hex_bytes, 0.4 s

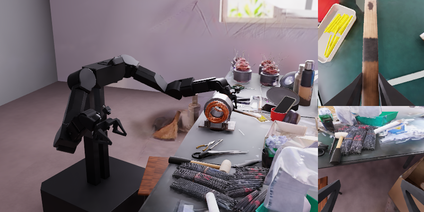R -179 633 1337, 80 38 -47, -51 0 -86, 99. L 454 729 1957, 46 81 -37, -72 9 -69, 25. Base. Camera 789, 0 34 94, 100 0 0

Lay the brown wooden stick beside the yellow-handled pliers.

80080080080080080001E80A7EF7ED7FC8177F4FFF800800800
